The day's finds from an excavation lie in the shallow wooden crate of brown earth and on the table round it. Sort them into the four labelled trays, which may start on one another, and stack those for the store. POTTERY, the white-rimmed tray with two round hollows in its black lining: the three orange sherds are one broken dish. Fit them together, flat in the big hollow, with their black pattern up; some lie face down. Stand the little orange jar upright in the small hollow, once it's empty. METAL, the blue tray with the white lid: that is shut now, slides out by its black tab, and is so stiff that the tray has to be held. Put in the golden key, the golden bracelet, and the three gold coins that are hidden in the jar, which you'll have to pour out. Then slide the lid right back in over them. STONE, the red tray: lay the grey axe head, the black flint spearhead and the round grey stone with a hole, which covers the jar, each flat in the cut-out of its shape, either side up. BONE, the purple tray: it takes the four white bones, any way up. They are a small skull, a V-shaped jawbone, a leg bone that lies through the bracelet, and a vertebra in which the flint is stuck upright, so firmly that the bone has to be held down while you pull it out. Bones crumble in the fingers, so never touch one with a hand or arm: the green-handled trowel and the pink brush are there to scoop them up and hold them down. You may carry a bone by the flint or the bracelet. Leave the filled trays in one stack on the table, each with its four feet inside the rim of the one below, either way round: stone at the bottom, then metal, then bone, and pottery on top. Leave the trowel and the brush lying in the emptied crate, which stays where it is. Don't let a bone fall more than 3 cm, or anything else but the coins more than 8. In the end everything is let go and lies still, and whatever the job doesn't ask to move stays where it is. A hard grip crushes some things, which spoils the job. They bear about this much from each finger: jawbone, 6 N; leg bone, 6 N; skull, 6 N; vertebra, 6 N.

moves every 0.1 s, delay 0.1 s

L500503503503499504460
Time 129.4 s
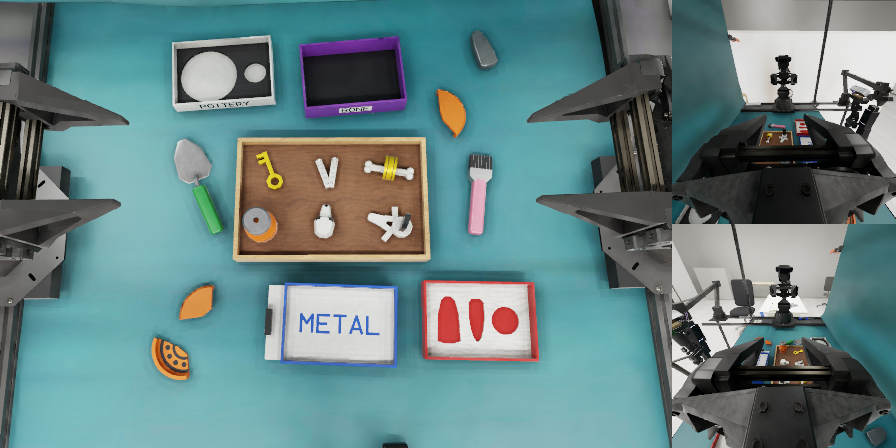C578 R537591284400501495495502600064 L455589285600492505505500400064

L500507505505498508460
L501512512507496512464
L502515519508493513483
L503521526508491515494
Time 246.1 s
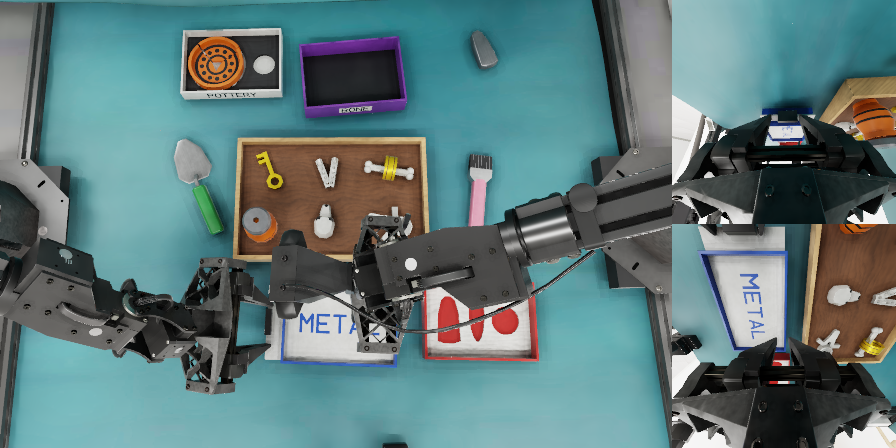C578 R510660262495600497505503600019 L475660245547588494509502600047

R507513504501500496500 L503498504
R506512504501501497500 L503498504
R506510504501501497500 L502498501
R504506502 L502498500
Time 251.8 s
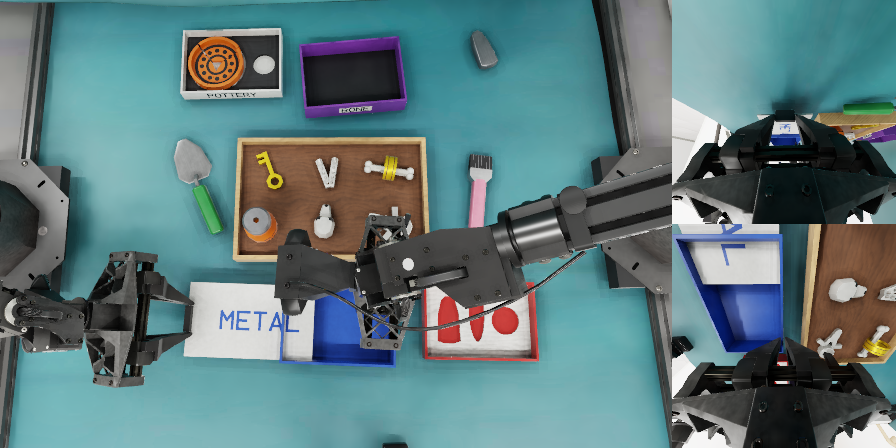C578 R513663263498600498506502600009 L449660246548588495507502600039

R497498499 L502498501
R497498500 L502499501
R497498500 L502499501
R496498499
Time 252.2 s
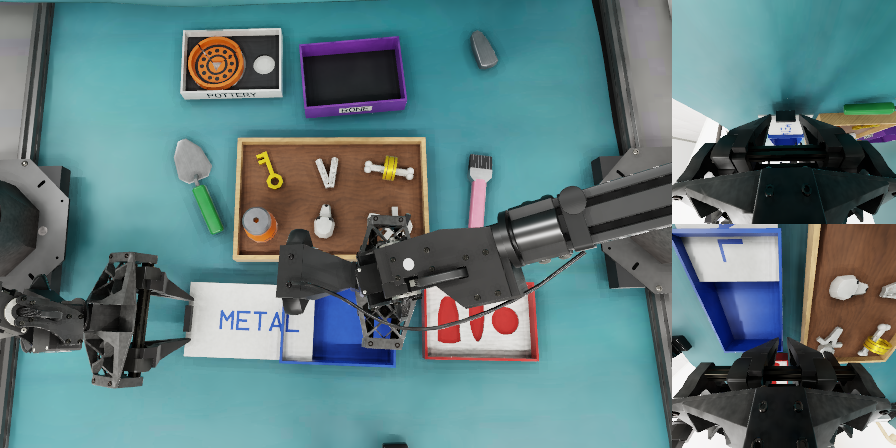C578 R513663263499600499507501600013 L449660246548588495508501600047

R497498499
R497498499
R498495499 L501496500
R499493500 L500492501
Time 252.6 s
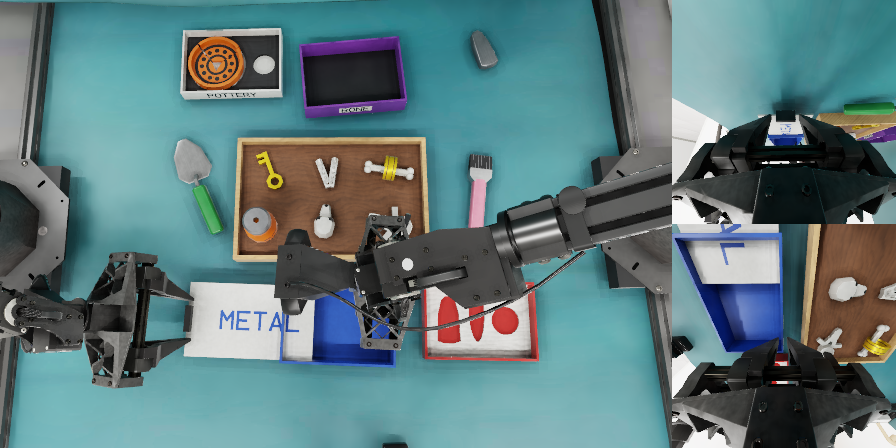C578 R512663263499600498507502600013 L449660246547588495508502600047

R500483500 L502482500
R499473500 L502473500
R499470500 L503472499
R499471499 L503476499498498499500
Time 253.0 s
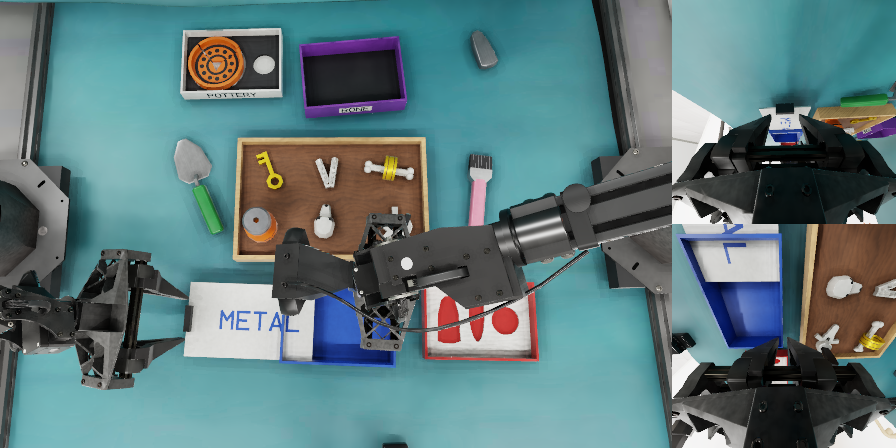C578 R513659263500600499507501600013 L448655247547588495509500600047

R499480499 L504485499
R498486499 L504491499
R498490500 L504495499
R498490500 L504496499
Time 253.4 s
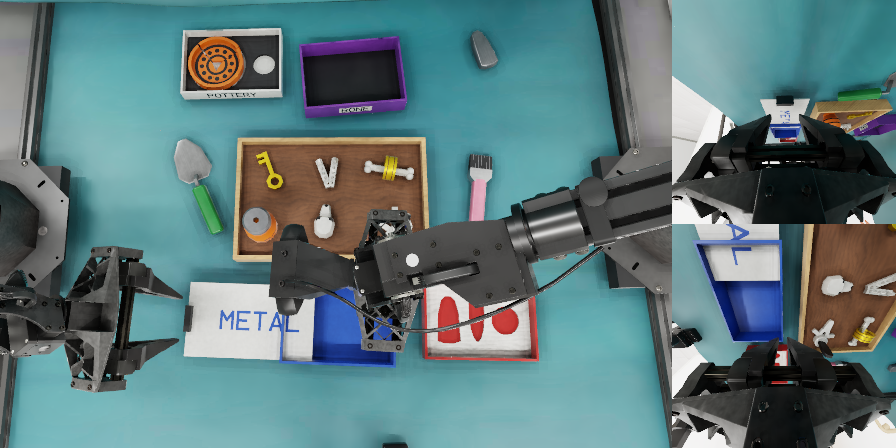C578 R513655263500600499507501600013 L448651247547588495508502600047

R498491500 L504496499
R498492500 L504496500
R499493500 L503497500
R499496500 L502497500
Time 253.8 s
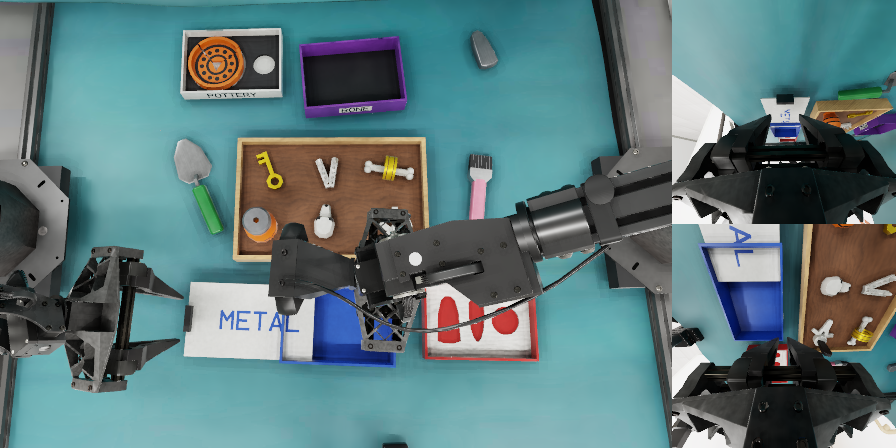C578 R512654263499600499507501600013 L449650246547588495508502600047

R500498500
hold
hold
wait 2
R495499503500500501540
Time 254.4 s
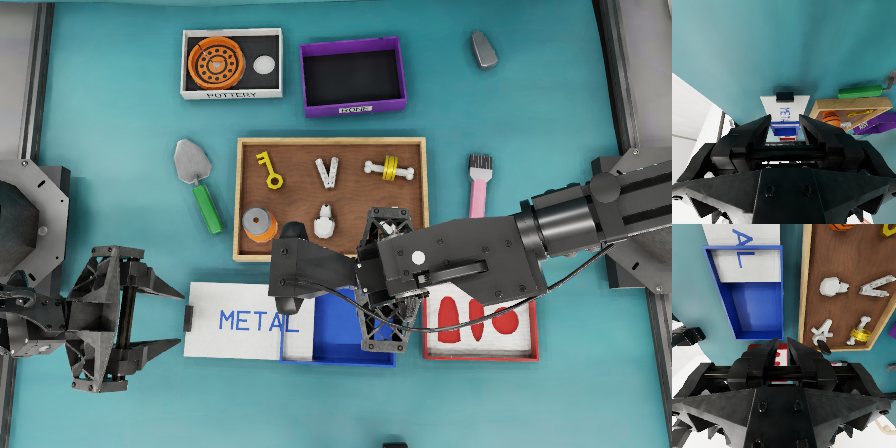C578 R512653263498600498507502600013 L449650246548588495507502600047

R491498505500500502540
R478494512500502504526
R468492518500504506507
R474497516500503504500
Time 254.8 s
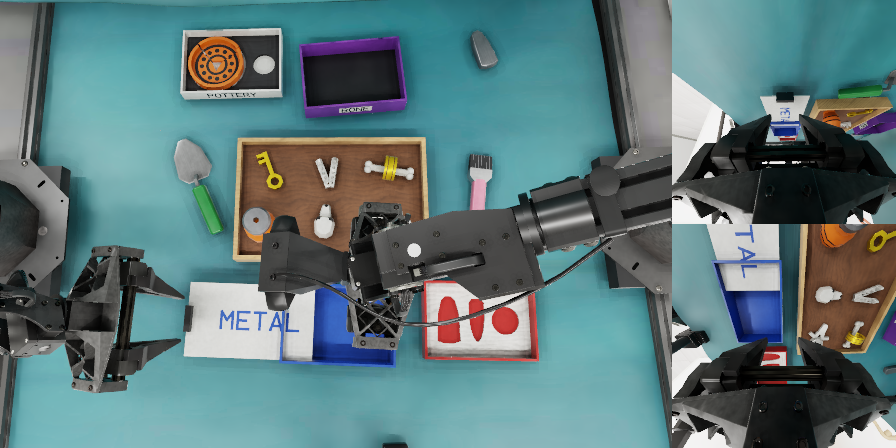C578 R507650264494600498507503600052 L449650246548588495507502600047

R474500518501503503500
R470498517501503504500
R466497520501503505500
R477500516501503503500
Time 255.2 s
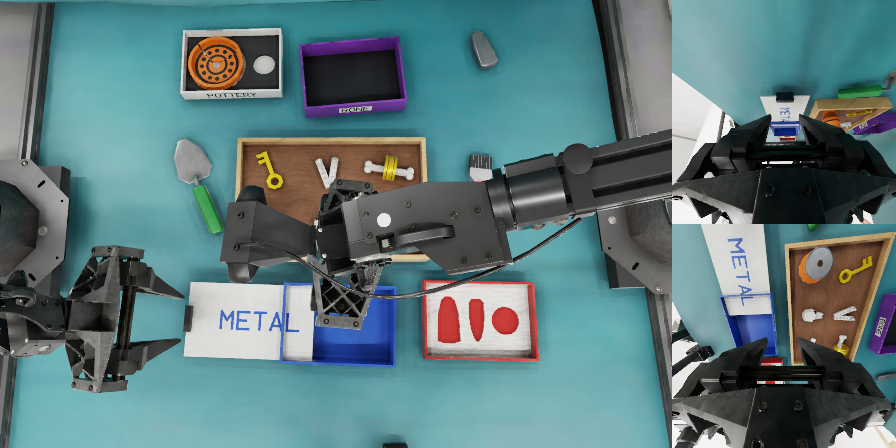C578 R497647269487599498510504599052 L449650246548588495507502600047

R476500517501503503500
R471499518502502504500
R469498519502502505500
R476500517501502503500
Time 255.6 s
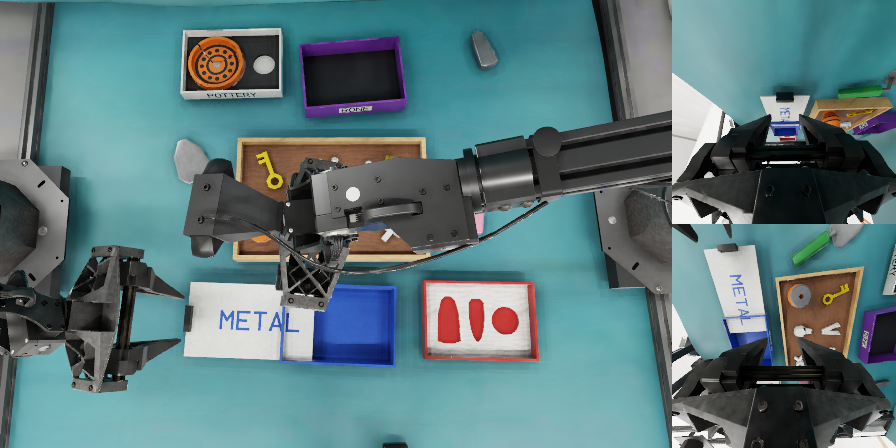C578 R487644274480598499513504599052 L449650246548588495507502600047

R479501514501502502500
R481501512501502502500
R483502511501501502500
R486502509
